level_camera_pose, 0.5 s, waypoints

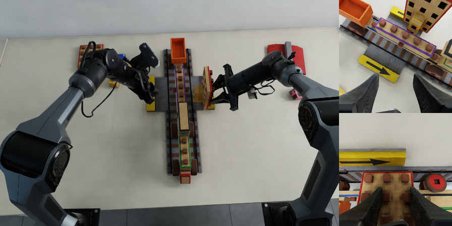R 146 749 427, -69 72 -3, 3 -1 -100, 45. L -64 667 414, 43 87 25, 50 0 -86, 57. Camera 827, 0 90 43, 100 0 0
R536687357431572497503499400045 L484667354543587525550500414057

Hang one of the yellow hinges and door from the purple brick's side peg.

R534686357429570497503499400000 L484667354543587525550500414058
